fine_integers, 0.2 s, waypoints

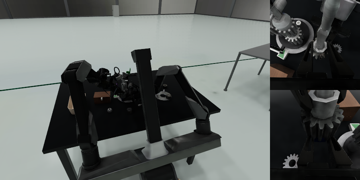R 322 80 77, 26 92 -31, 96 -27 2, 22. L 320 87 146, 17 -80 -58, -98 -17 -4, 26. Camera -512 246 680, 81 -25 -53, -29 -96 0
32210,8022,7704,-16574,-12795,-12219,2204,32017,8706,14627,18132,-15523,9699,2600

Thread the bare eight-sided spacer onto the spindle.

32205,8017,7694,-16573,-12805,-12213,0,31878,8703,14558,18068,-15535,9550,4088
